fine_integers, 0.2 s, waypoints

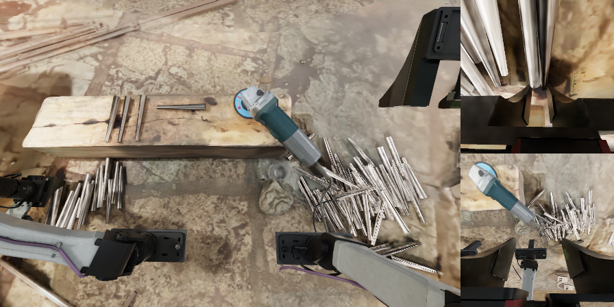R 273 -279 457, 47 -2 -88, -2 -100 1, 87. L 173 651 15, -6 -3 -100, 0 100 -2, 28. Camera 113 4 703, 27 1 -96, 2 -100 0
27290,-27879,45737,30313,-193,7534,8700,17333,65114,1493,36,-30859,387,2802

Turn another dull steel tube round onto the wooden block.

27277,-27874,45750,30313,-189,7539,8700,17245,65942,1590,147,-30589,127,2808
